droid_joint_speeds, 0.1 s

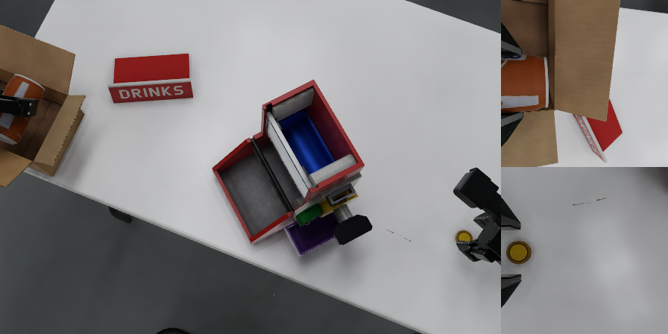R joints -65 -32 94 -60 -27 30 42, 512 -220 53, 5 21 -98, 97 -24 0, 48. L joints 70 106 18 -72 112 15 -26, 374 566 142, 42 -26 -87, 4 -95 31, 58. Camera 217 66 1075, 23 11 -97, 42 -91 0

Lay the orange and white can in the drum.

[0.00, 0.00, 0.00, 0.00, 0.00, 0.00, 0.00, 0.56, -0.46, -0.34, -0.09, -0.17, -0.58, -0.02, -0.34, 0.56]
